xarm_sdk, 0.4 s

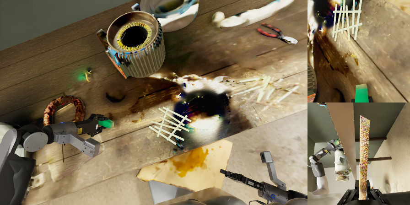R 100 -187 -47, 62 78 -6, -9 -1 -100, 13. L 408 216 91, 25 -50 -83, -68 53 -52, 29. Camera 150 -35 719, 40 4 -91, -26 -95 -16
right.set_servo_cartesian([99.9, -187.2, -47.0, -93.6, 3.7, -38.5])
right.set_gripper_position(153)
left.set_servo_cartesian([408.1, 216.4, 90.6, -148.1, -12.0, -135.3])
left.set_gripper_position(349)

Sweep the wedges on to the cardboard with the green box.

right.set_servo_cartesian([99.8, -187.3, -46.8, -93.6, 3.7, -38.4])
right.set_gripper_position(0)
left.set_servo_cartesian([409.9, 212.0, 89.2, -148.2, -12.7, -134.8])
left.set_gripper_position(0)
